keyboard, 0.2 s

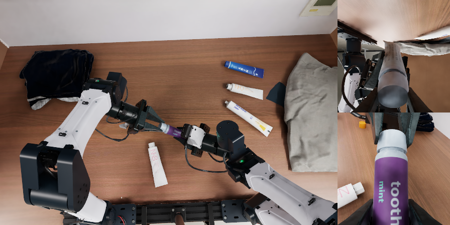R 30 657 179, -84 38 39, 33 -21 92, 30. L -35 622 196, 84 50 -20, 22 2 98, 28. Camera 796, -1 93 36, 100 1 0

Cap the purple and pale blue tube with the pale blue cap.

R> x19 L> d1 f1 s1 i7 e3 l2 x11
